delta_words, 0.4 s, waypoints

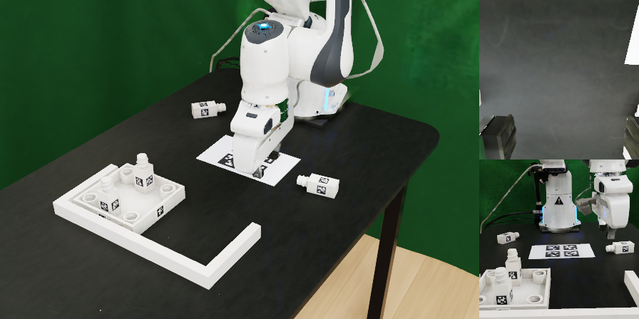R 54 665 1009, 4 100 1, 46 -3 89, 59. Camera 770, 0 55 84, 100 0 0

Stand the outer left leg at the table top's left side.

R right 100 down 29 away 57 tipnear 7 ccw 4 tipright 10 open 1
